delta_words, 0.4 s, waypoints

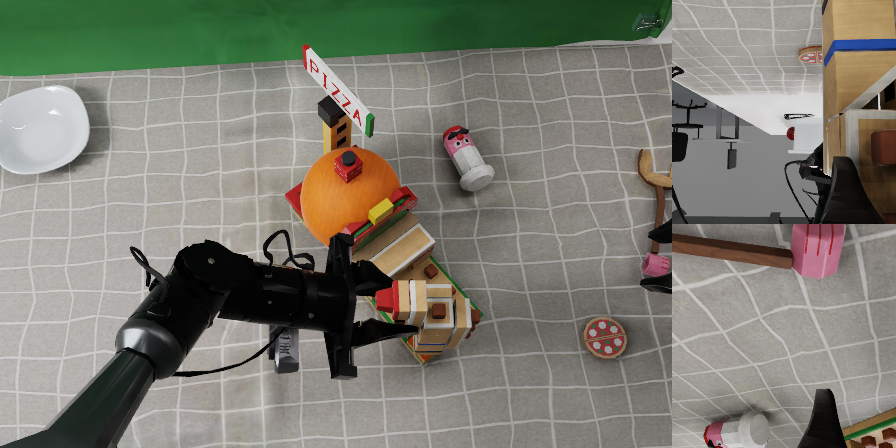R 362 828 297, -45 88 17, -27 5 -96, 52. L 68 784 224, 88 48 2, -1 -1 100, 31. Camera 929, 0 92 38, 100 0 0

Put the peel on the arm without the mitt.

R right 53 down 36 away 14 tipnear 2 cw 2 tipleft 1 open 1 L right 0 tipaway 0 close 13
